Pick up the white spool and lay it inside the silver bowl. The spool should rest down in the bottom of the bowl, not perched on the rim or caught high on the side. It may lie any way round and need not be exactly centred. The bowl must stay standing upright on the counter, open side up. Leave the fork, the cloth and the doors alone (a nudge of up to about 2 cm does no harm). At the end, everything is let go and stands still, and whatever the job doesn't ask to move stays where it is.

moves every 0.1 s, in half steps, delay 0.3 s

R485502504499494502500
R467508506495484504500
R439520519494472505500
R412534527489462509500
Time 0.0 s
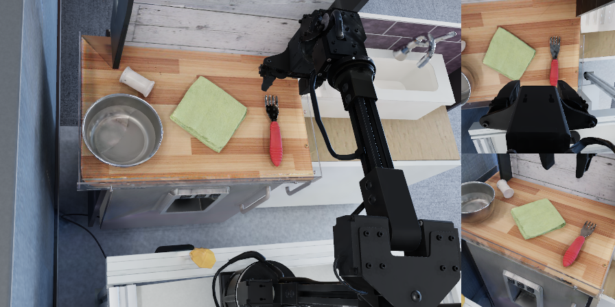C564 R566634330504600506400504497051

R389550531485452511500
R381556535485446514500
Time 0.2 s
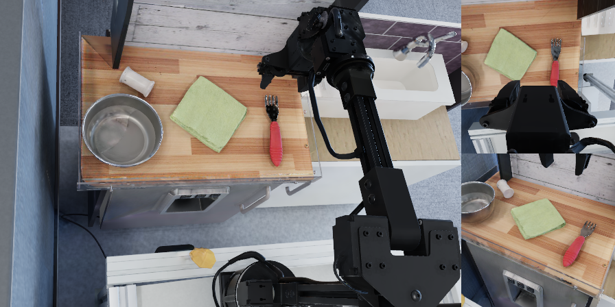C564 R564633331503600507400504493051

R378564533487446515500
R379568532487448515500
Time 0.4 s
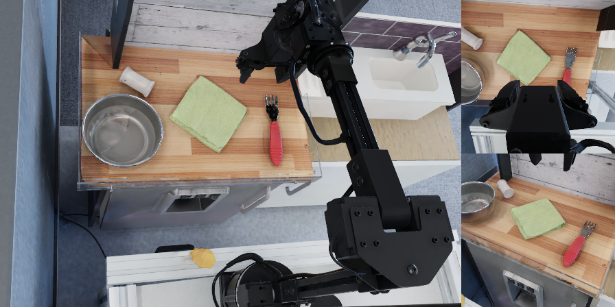C564 R555636334499600504402500479051

R391566525488452514500
R403562521490456515500
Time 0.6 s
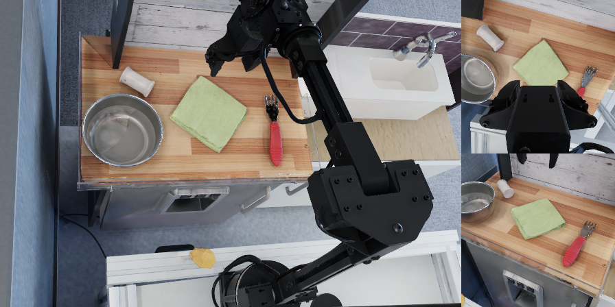C564 R544641338494600499408494461051

R430550510492468512500
R452540503494480505500
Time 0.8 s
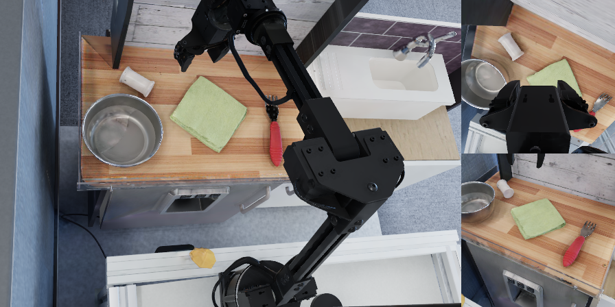C564 R533646342489599495417488446051

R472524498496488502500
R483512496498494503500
